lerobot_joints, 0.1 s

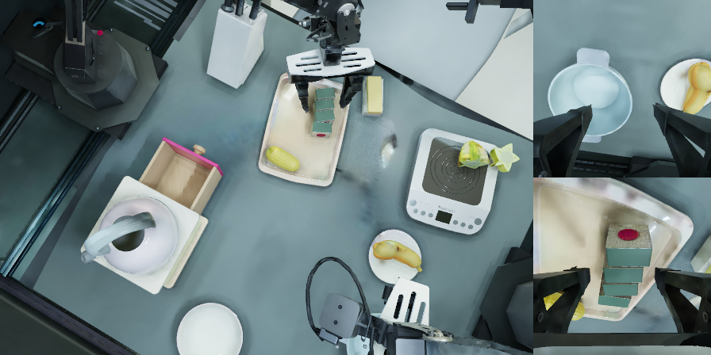R joints 32 25 7 -24 61 -80, -161 -59 40, 30 18 -94, -57 82 -3, 62. L joints 28 -3 27 0 65 16, 151 198 112, -1 0 -100, -98 -19 1, 61. Camera 135 -18 766, -16 -9 -98, -48 87 -1
{"right_j1.pos": 31.5, "right_j2.pos": 24.5, "right_j3.pos": 6.9, "right_j4.pos": -24.0, "right_j5.pos": 60.7, "right_j6.pos": -80.1, "right_grip.pos": 100, "left_j1.pos": 27.9, "left_j2.pos": -2.5, "left_j3.pos": 27.5, "left_j4.pos": 0.1, "left_j5.pos": 65.0, "left_j6.pos": 16.2, "left_grip.pos": 98}

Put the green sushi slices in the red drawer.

{"right_j1.pos": 31.5, "right_j2.pos": 24.5, "right_j3.pos": 6.9, "right_j4.pos": -24.0, "right_j5.pos": 60.7, "right_j6.pos": -80.1, "right_grip.pos": 48, "left_j1.pos": 27.9, "left_j2.pos": -2.5, "left_j3.pos": 27.5, "left_j4.pos": 0.1, "left_j5.pos": 65.0, "left_j6.pos": 16.2, "left_grip.pos": 99}
